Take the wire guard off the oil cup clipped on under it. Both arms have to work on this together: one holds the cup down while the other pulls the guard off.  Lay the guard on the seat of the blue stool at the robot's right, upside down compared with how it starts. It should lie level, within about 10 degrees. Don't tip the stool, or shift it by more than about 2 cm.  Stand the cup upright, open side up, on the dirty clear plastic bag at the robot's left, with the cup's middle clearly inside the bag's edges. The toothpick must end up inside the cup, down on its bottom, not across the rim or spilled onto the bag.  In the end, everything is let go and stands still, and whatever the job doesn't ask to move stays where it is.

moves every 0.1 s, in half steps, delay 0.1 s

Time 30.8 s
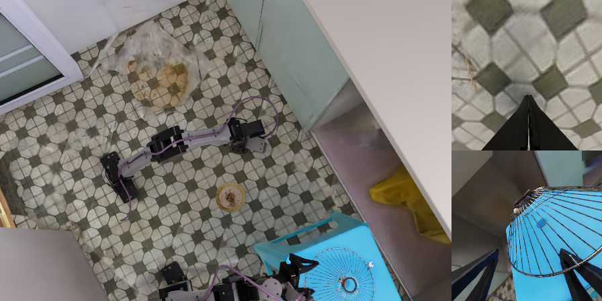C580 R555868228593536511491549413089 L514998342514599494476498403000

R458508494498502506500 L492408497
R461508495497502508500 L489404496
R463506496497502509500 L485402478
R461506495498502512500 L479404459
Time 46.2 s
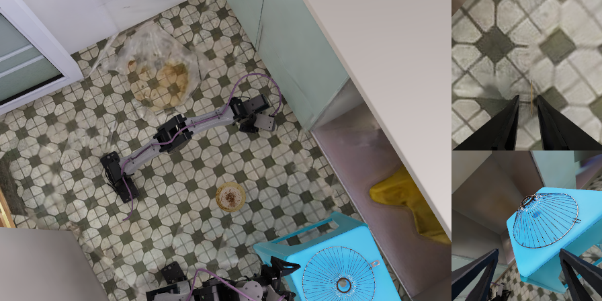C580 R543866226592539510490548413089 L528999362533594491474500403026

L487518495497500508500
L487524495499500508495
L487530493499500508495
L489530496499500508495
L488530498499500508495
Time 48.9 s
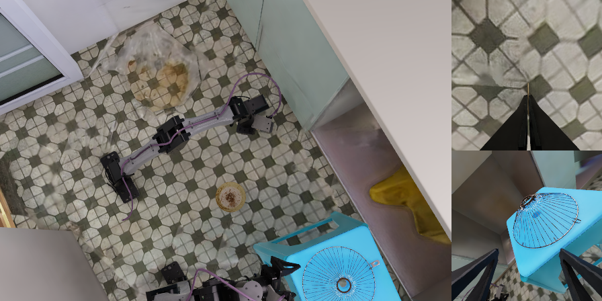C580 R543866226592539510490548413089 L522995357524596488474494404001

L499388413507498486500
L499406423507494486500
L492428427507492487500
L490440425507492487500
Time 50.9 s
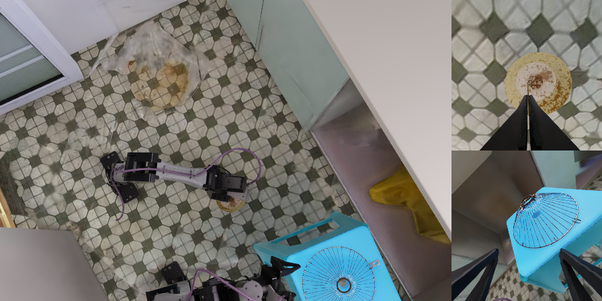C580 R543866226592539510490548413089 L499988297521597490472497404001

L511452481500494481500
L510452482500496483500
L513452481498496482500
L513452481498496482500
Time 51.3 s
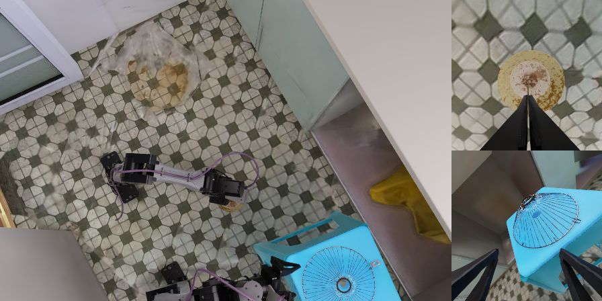C580 R543866226592539510490548413089 L498988294522597491473497404001

L514452486500496483500
L517452489500498483500
L519452494500498483500
L520452497500496483500
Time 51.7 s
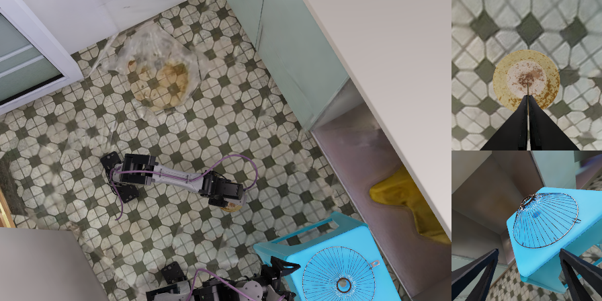C580 R543866226592539510490548413089 L497988292522597491473497404001

L520452497500496483500
L518452496500498483500
L518452496500498483500
L518452496499498485500
L518452496499498485500
L518452496499498485500
L519452494499498485500
L519452494499498485500
L519452494499498485500
L500500500500500500500
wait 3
L509512499501500496500
L522546497501498492500
L533576497499498485500
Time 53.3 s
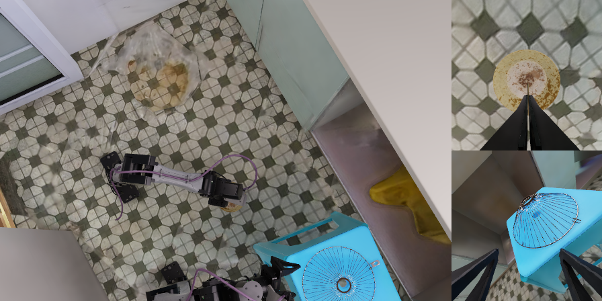C580 R543866226592539510490548413089 L497988293523597491473497404001

L535578495499498485500
L533548497499498485500
L535510495499498485500
L527500497500498489500
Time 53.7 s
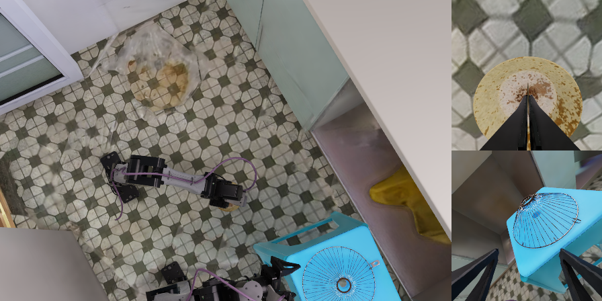C580 R543866226592539510490548413089 L499999292526596490473498404001

L516502497500498494500
L511504500
L509504499
L508504501
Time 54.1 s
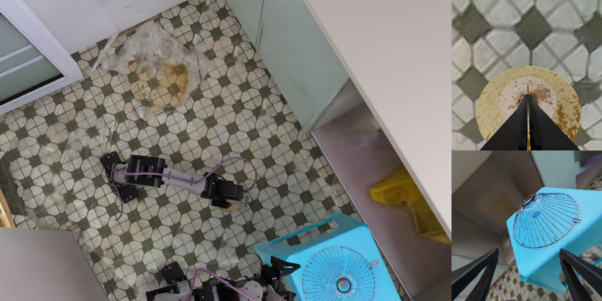C580 R543866226592539510490548413089 L500998292529595490473498404001

L506504500
L506504500
L506504500
L506504500
L506504500
L506504500
L504502499
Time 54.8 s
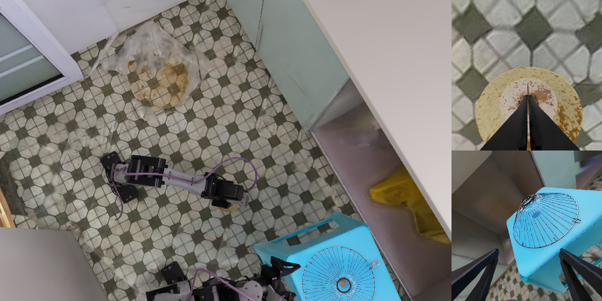C580 R543866226592539510490548413089 L501999292529595490474498404001

L504500499
hold
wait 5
L503502499500500500539
L503502499500500500539
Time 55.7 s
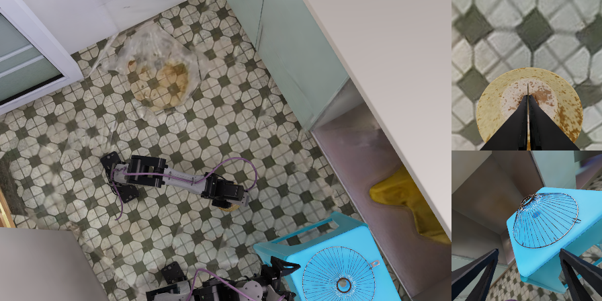C580 R543866226592539510490548413089 L501999292530595491474498403009

L501500498500500500523
hold
hold
hold
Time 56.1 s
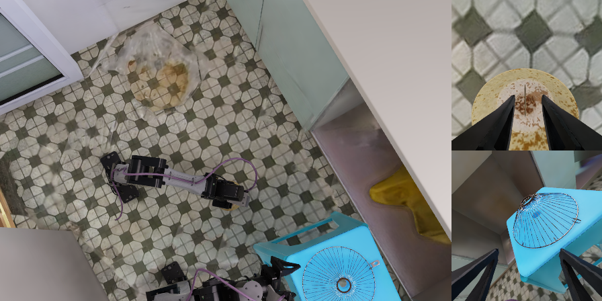C580 R543866226592539510490548413089 L501999292530595490474498403040

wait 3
L499470502
L499440502
L499412502
L502390501
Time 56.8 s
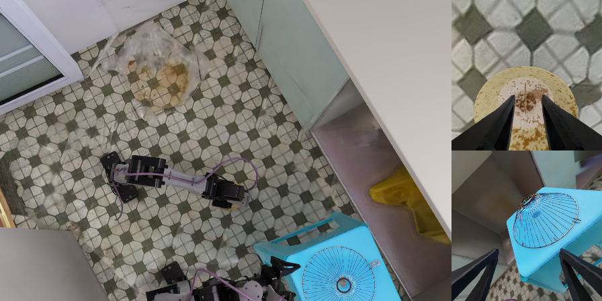C580 R543866226592539510490548413089 L501997292528596491474499403040

L499374497
L495372496
L483396483512502502500
L468424470524506510500
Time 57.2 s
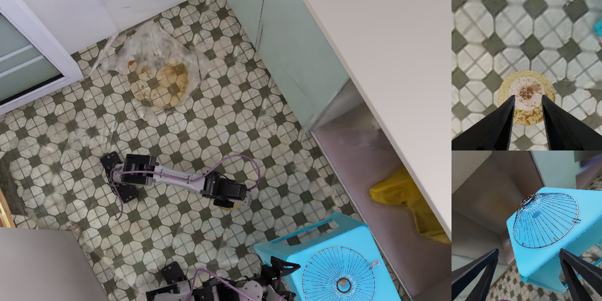C580 R543866226592539510490548413089 L503983292530595492475499403040

L455454454536510517500
L446478454544510520500
L444500461551508524500
L443510469555504526500
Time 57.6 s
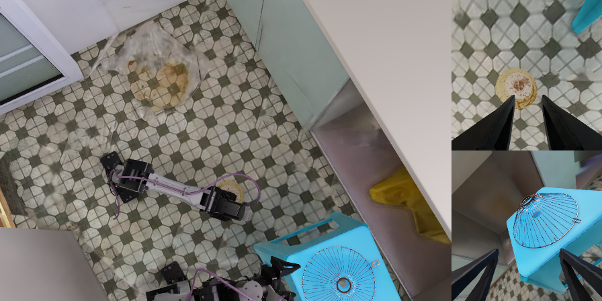C580 R543866226592539510490548413089 L499975281525597504467513406040

L450510480555504524500
L456508487554504521500
L469524510540500514500
L479540529526498509500
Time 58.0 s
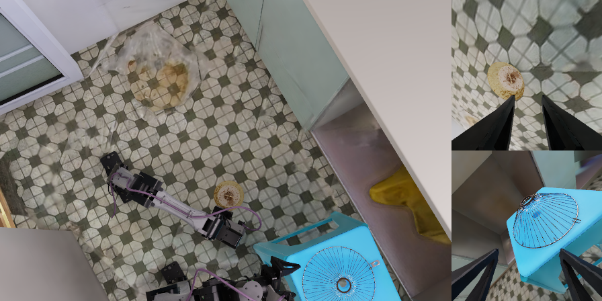C580 R543866226592539510490548413089 L494979272516595526459531414040

L489548543515496505500
L499550544509496503500
L507538534504496499500
L510530527
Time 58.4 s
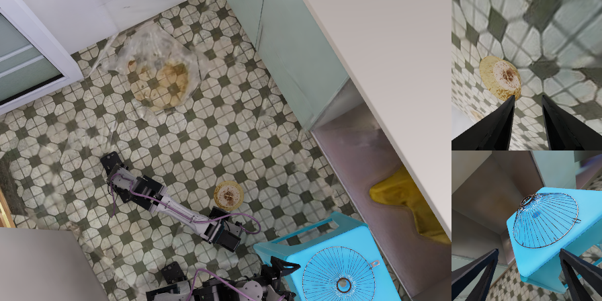C580 R543866226592539510490548413089 L492986274512593533459536416040

L509526522
L506518519
L503520522
L503520522
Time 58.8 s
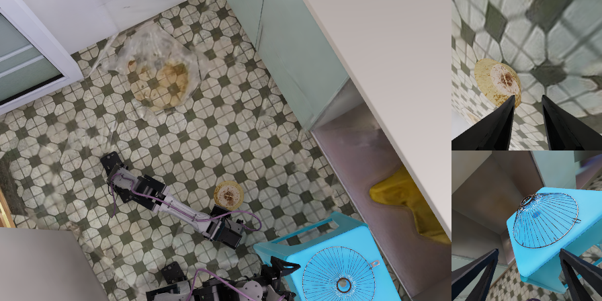C580 R543866226592539510490548413089 L493990276514593533460536415040

L500520523
L500522523505502504500
L500520523505502504500
L500520523
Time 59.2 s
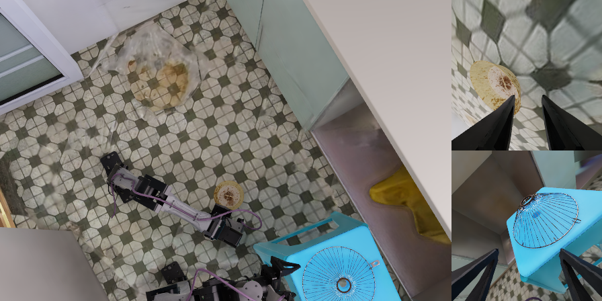C580 R543866226592539510490548413089 L494993277514593533460536416040

L500518523
L499512521
L498506518
L496504518
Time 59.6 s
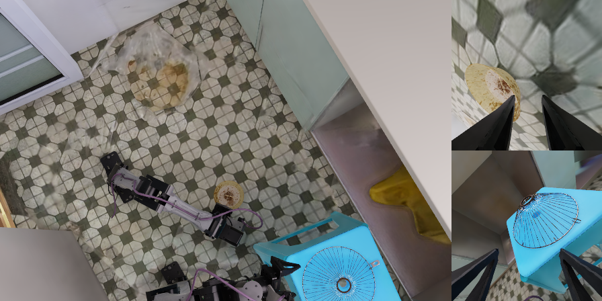C580 R543866226592539510490548413089 L494995278514593533460536416040

L494502517
L493502519
L493502519505500504500
L493502519505500504500
L494502517
L494502517
L494502517
L494502517
L494502517505500504500
L494502517
L493502513
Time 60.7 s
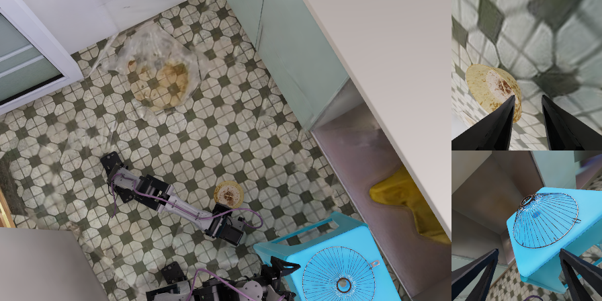C580 R543866226592539510490548413089 L495995278514593534460536416040

L492502510
L493502508
L493502508
L494500506
L494500506
L494500506
L494500506
L494500506
L494500506
L494500506
L496500505
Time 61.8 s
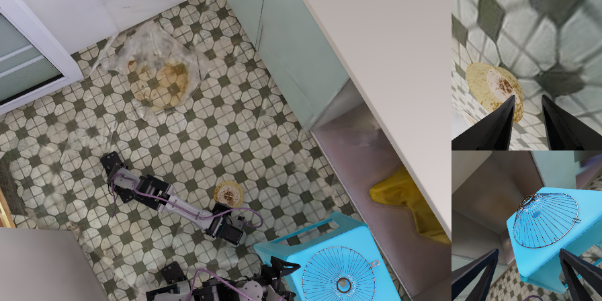C580 R543866226592539510490548413089 L494996279513593535460537416040

hold
hold
hold
L502498505500500500460
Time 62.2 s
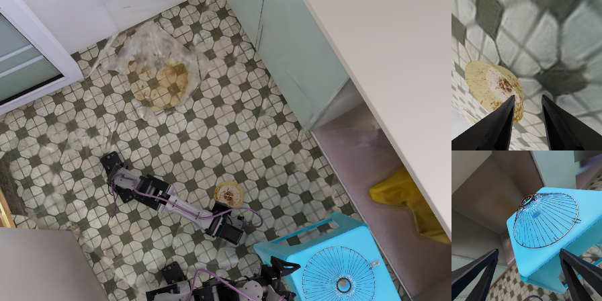C580 R543866226592539510490548413089 L494996280513593535459537416040

L505498510500500500460
L504498508500500500482
L499504496493500502500
L498504493493500502500
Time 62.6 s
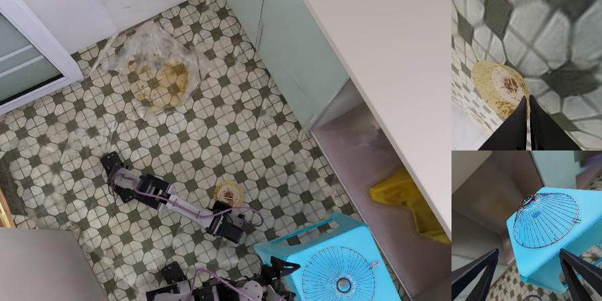C580 R543866226592539510490548413089 L495995282514592538460540418003

L496504492493500502500
L496504492493500502498
L496504492493500502498
L496496492493500502498
L498488493493500502498
L494472498493500502498
L492454504493498502498
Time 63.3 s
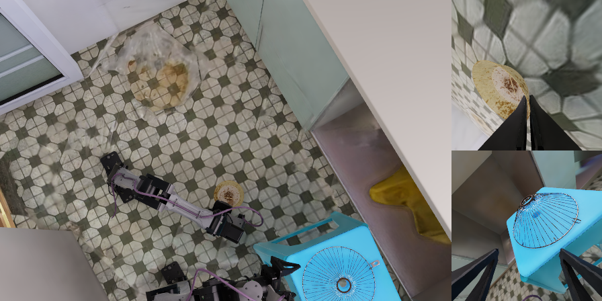C580 R543866226592539510490548413089 L495995282514592538459540418003

L487430512493498502498
L485404520492498499498
L484388526491498495498
L483382530492498493498
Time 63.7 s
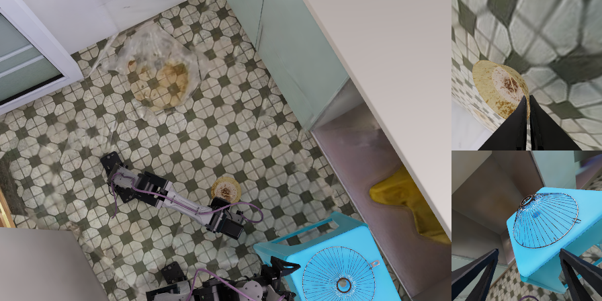C580 R543866226592539510490548413089 L492992285509592538458538418003

L473406546494498494498
L464432560
L457452570
L458466572497498497498
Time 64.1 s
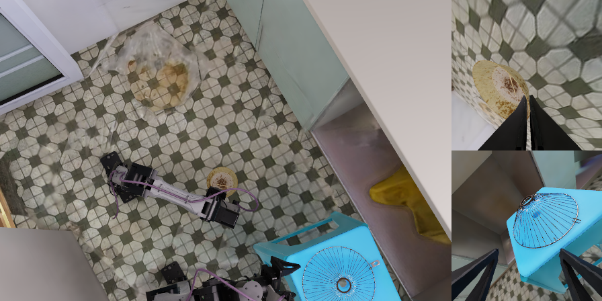C580 R543866226592539510490548413089 L489979292511592537461538416003

L464472568496500494498
L469476565494500492498
L487476542493502489498
L489476543494502487498
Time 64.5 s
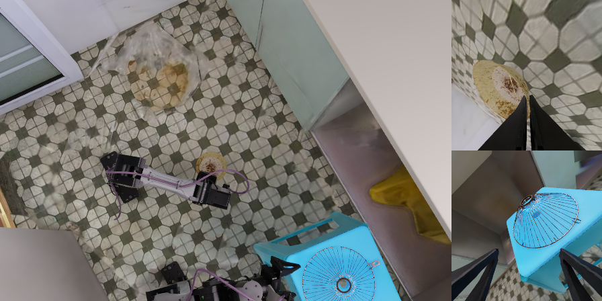C580 R543866226592539510490548413089 L478977308505592538462537415003

L488478547494504487498
L477480560494502487498
L488478547494502487498
L491478544495504485498
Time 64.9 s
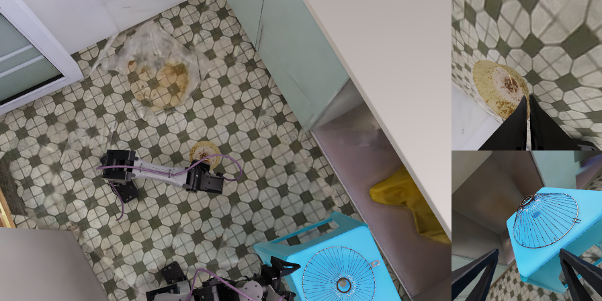C580 R543866226592539510490548413089 L473977318504593538464536414003

L490482547495504485498
L480484563496502488498
L490480547496502488498
L494480547496504486498
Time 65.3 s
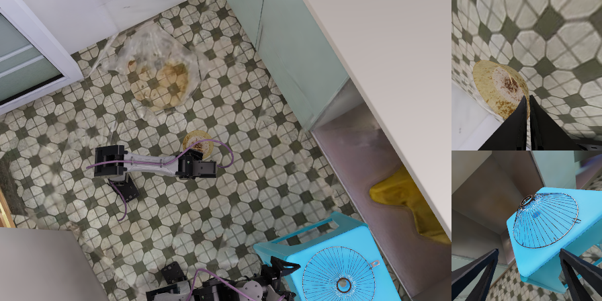C580 R543866226592539510490548413089 L466976328503593537466536413003

L492482548496506486498
L482484564498504487498
L491480550498504487498
L496480547498506487498
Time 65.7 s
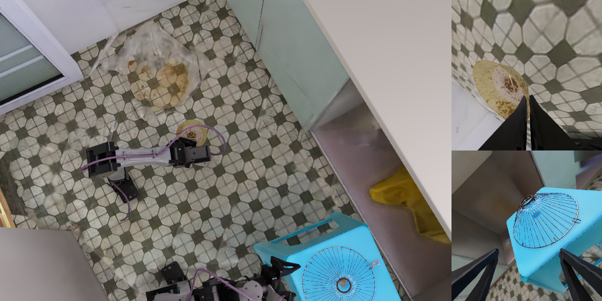C580 R543866226592539510490548413089 L461976338503593536467535412003

L494482553498508487498
L484484569498504487498
L493482550501506485498
L497480550501508485498
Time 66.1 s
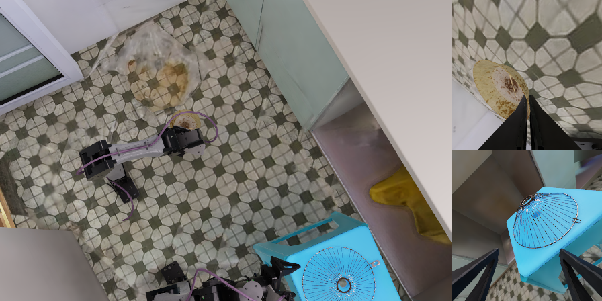C580 R543866226592539510490548413089 L455976348501594535469534411003

L495480556501508485498
L488482570501506485498
L495480556503506486498
L500480553503510484498
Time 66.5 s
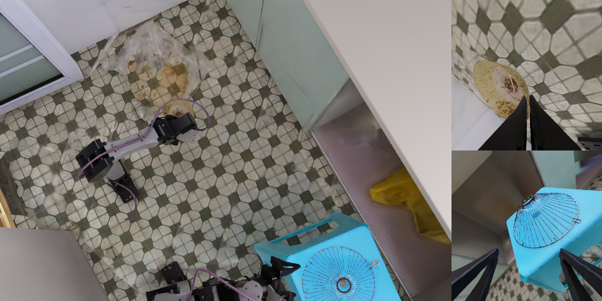C580 R543866226592539510490548413089 L449977358500594534471533410003

L498480559503510484498
L491480575503506484498
L498480561505506485498
L502480560505510485498
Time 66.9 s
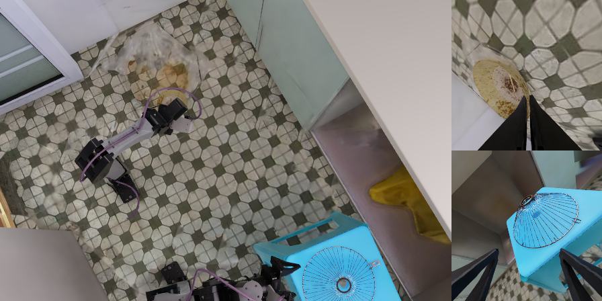C580 R543866226592539510490548413089 L443977368501594534472532410003

L503480569505510485498
L496480585505506487498
L506474572509506486498
L512470574510510484498
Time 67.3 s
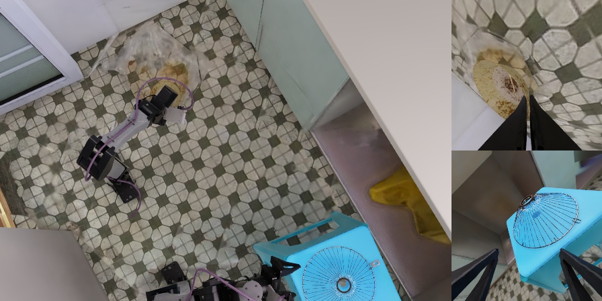C580 R543866226592539510490548413089 L436978376500595532473530409003

L506470579510510484498
L496472596510506484498
L504472580511506487498
L507476577511508487498
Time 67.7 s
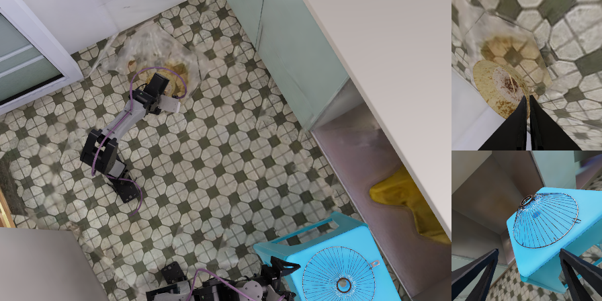C580 R543866226592539510490548413089 L431978386500595531474530408003

L503478582511508487498
L493480597512504485498
L501478581512504485498
L515498560514506486498
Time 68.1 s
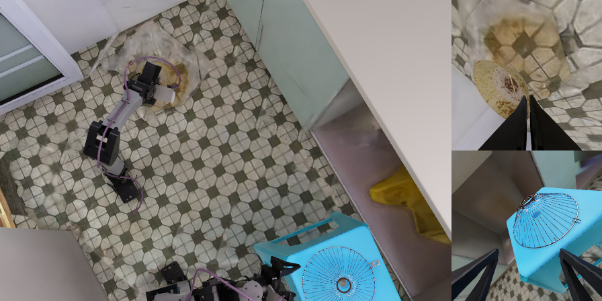C580 R543866226592539510490548413089 L426979396500595531475530408003

L525516545513508488498
L525514536511508487498
L522526527508506488498
L520526522508504488498
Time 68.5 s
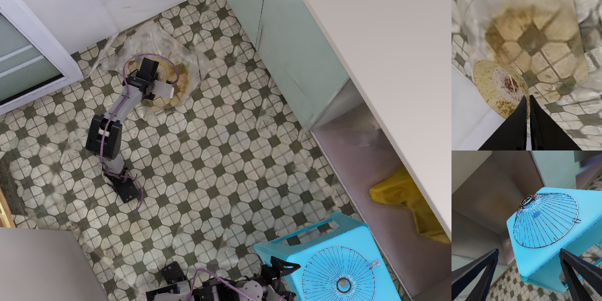C580 R543866226592539510490548413089 L426982400501595532474531408003

L522526521510504489498
L522518521510504489498
L524510523510504489498
L526504524511502487498
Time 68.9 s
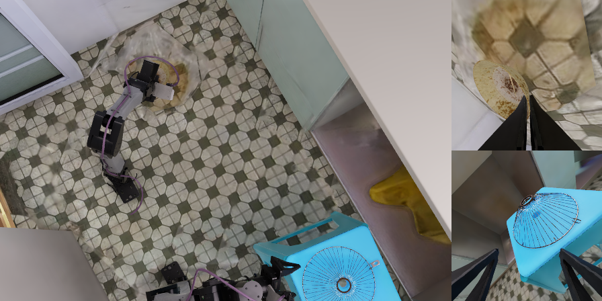C580 R543866226592539510490548413089 L426989400501595531474530408003

L524500521510502489498
L521504518508502488498
L521504518508504488498
L522504516508504490498
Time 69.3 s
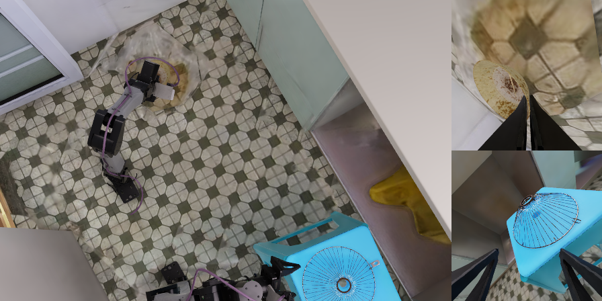C580 R543866226592539510490548413089 L426991401502594533474532409003

L521508514506502489498
L520512509503502491498
L517512506503502492498
L516510503501504492498
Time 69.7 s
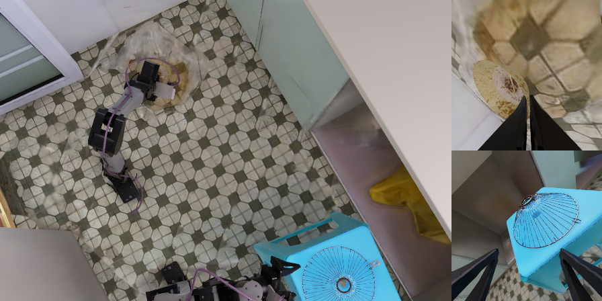C580 R543866226592539510490548413089 L427992403503593536474535410003

L515510501498504493498
L515508499498504493498
L515508499498502493498
L514508496498502493498
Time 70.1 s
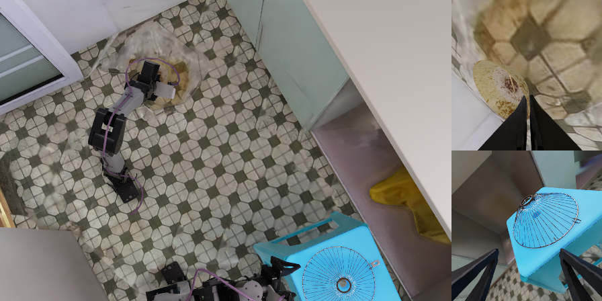C580 R543866226592539510490548413089 L427992403503593537475536410003

L514508496498502493498
L514508496498504493498
L514506496496504492498
L514506496496504492498
L514506496496502492498
L514506496496502492498
L514506496496502492498
L514506496496504494498
L514506496496504494529
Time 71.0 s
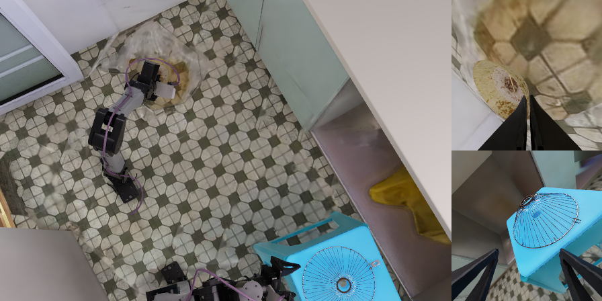C580 R543866226592539510490548413089 L427992403503593537475537411003

L514506496496504494529
L513502498498502493520
L514494503503502492500
L513490507504502495500
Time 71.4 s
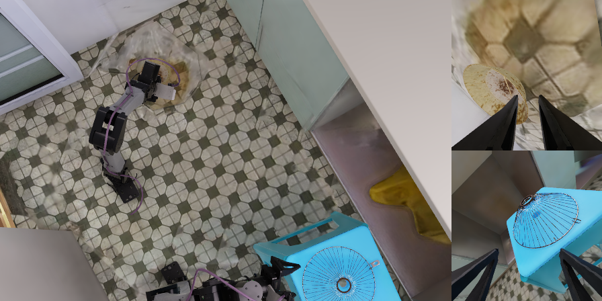C580 R543866226592539510490548413089 L427994402504594534474534410031

L511490506504502495500
L510490508504502495500
L510490508504502495500
L508478503504500495500
L507466498506500496500
